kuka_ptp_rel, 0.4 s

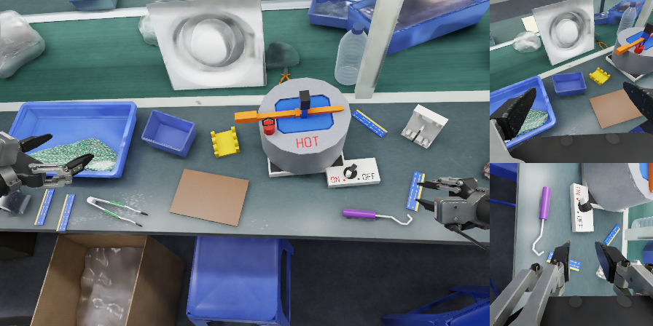R joints -136 1 110 127 21 -19 -52, 422 -221 159, 50 40 -77, 82 6 57, 34. L joints 1 31 22 -109 -90 33 35, 427 450 331, 77 -32 -56, -38 -92 0, 100. Camera 141 34 850, 44 15 -89, 8 -99 -12

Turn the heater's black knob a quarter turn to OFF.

R: PTP_REL {A1 -0.71, A2 -16.27, A3 -1.26, A4 -6.65, A5 -7.04, A6 1.84, A7 -4.60}
R: GRIP(33.6)
